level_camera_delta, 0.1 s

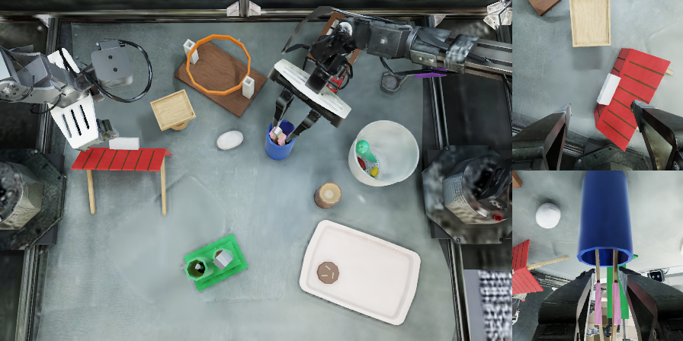R 63 721 228, -42 78 -46, 79 6 -62, 21. L -248 663 238, 24 97 10, 39 0 -92, 64. Camera 845, 2 98 21, 100 -2 0

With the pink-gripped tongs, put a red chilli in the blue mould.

R504502500500499499479 L500500500500500500501
